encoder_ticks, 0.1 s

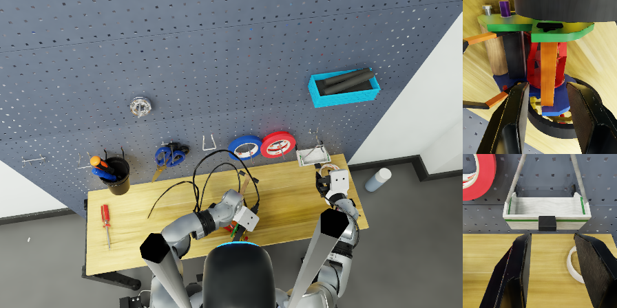R joints -27 -31 -21 20 14 26 29, 382 -295 182, 92 12 -38, 12 -99 -1, 35. L joints -71 17 -73 23 26 30 -79, 279 7 104, 3 6 -100, -83 55 1, 31. Camera 6 17 1128, 43 -3 -90, -4 -100 1
1736,1700,1811,2273,2206,2343,2375,35,1235,2241,1217,2306,2347,2389,1150,31

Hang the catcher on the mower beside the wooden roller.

1691,1711,1827,2379,2186,2265,2376,35,1249,2223,1211,2365,2344,2353,1185,30
